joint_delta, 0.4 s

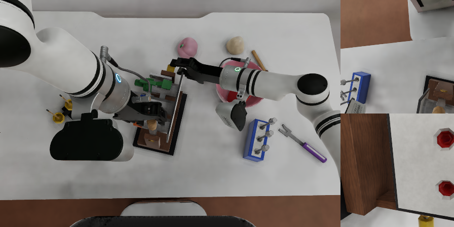R joints 34 108 -104 -43 108 47 173, 458 -42 129, 41 76 -51, 16 49 86, 35. L joints -68 -77 122 100 -92 -81 110, 278 27 279, -2 -36 -93, 6 93 -36, 38. Camera 149 3 782, 27 -3 -96, -1 -100 3

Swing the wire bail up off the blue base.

R587337351252329478944486 L728569422548505612656494
